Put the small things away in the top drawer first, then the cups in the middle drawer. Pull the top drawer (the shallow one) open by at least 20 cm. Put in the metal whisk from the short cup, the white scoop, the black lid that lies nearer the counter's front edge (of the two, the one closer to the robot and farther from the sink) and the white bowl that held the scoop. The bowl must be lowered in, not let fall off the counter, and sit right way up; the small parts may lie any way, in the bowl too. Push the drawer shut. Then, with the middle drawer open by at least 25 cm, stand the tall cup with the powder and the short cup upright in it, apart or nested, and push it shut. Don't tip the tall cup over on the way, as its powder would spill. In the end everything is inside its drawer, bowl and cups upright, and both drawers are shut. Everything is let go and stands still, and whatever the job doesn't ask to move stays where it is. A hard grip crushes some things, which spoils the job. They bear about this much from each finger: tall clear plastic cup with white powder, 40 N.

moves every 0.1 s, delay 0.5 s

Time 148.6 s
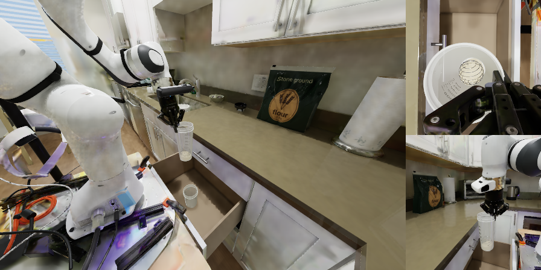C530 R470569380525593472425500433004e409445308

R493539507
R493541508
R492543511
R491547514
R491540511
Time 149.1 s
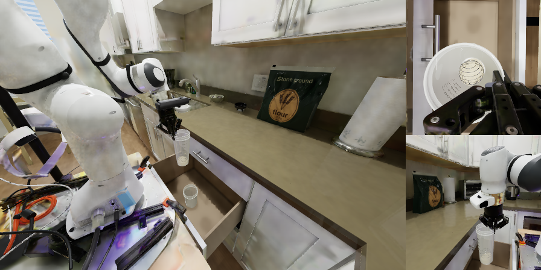C530 R465583385524593473425500434004e416441321

R490543511
R491545512
R490549514501501501496
R491542511
R492545510502502502496
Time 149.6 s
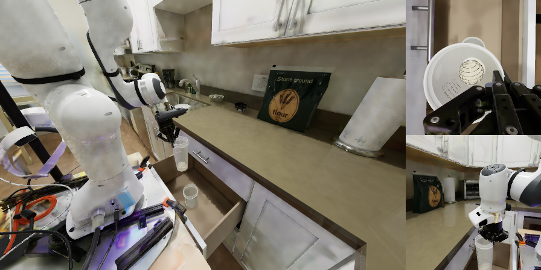C530 R462595388526593473426501433004e425441337

R494547510502502502496
R494551510
R493543508
R492545508e519535543
R493546509502501500496e515538544
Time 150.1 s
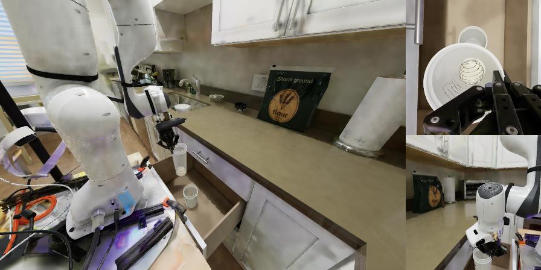C530 R458611392526592472426501433004e441448356

R494550510
R494541507
R495544506
R496546506502501500496
R496544506
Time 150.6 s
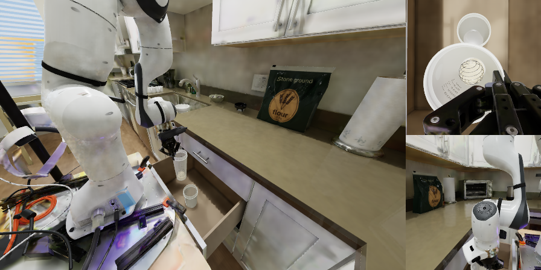C530 R458625396525593472425500434004e452459370

R495545504
R494543503
R495532501
R495528499
R496524499
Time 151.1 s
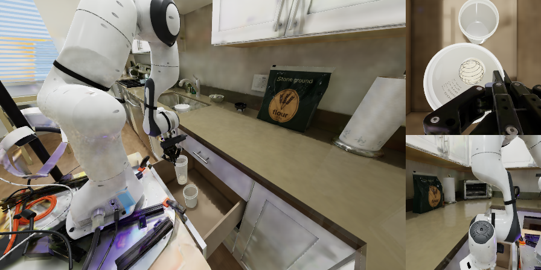C530 R457640399526593473424502435004e455471383

R496522498
R496518498
R495515497
R495513497
R495511496
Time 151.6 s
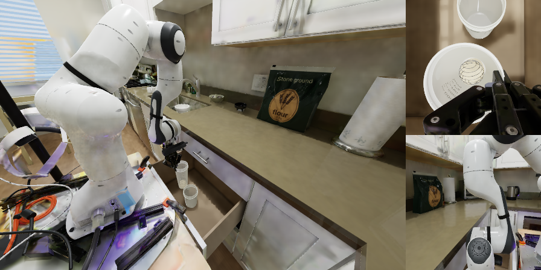C530 R457653401526593472424502435004e457483391

R495511496
R495511495
R495511495
R495508495
R495505496502500501533
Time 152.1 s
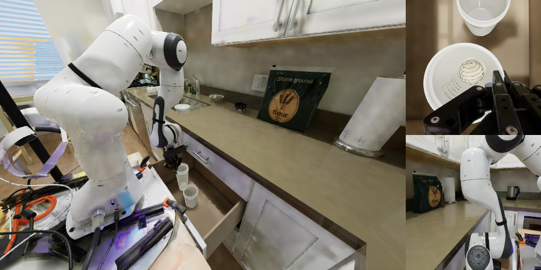C530 R457659401526593472424502435004e458489394

R495502496502500501533
R495502496502500501531
R495501495502500501521
R495501494502500501512
R495501494
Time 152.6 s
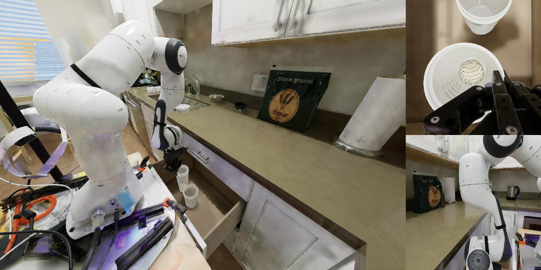C530 R457662401526593473424502435004e458493396

R496499494
R497498496
R499498498
R500497499
R501497500
